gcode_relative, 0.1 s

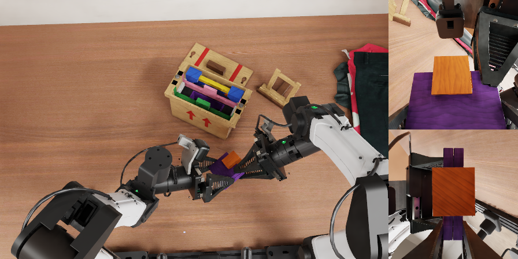R 202 -84 143, -24 83 -51, -42 -56 -71, 18. L 209 -43 113, 17 -95 -26, -70 -30 65, 84. Camera 24 31 896, 36 -1 -93, -4 -100 0

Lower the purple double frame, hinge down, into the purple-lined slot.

T1 G91 G1 X-0.1 Y0.3 Z0.6 A0.4 B-0.3 C-0.1 S0.0
T2 G91 G1 X0.0 Y0.0 Z0.0 A0.0 B0.0 C0.0 S42.7
